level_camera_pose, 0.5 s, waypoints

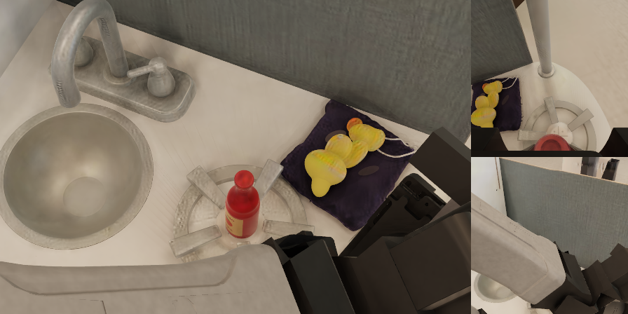R 139 572 164, 49 70 52, 70 4 -71, 37. Camera 655, 0 90 43, 100 0 0
R535643291549570552570504429037

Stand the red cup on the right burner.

R538645292550569552571502429027
